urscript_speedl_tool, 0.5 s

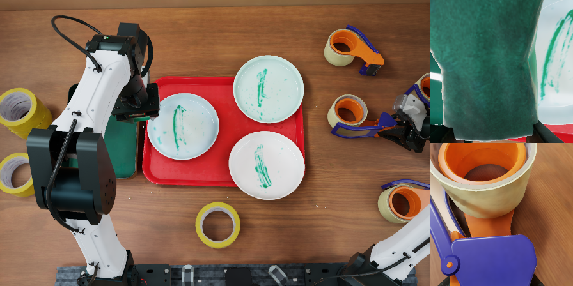R 418 852 336, -63 70 32, 47 2 88, 40. L -182 779 336, 0 100 -8, 99 1 13, 44. Camera 890, -1 94 33, 100 2 0

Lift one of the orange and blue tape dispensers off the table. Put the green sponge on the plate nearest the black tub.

speedl(in_tool([0.000, 0.000, -0.001, 0.00, 0.00, 0.00]), a=5) # right
rq_move(255) # right
speedl(in_tool([-0.010, 0.110, 0.080, 0.01, 0.00, 0.15]), a=5) # left
rq_move(162) # left
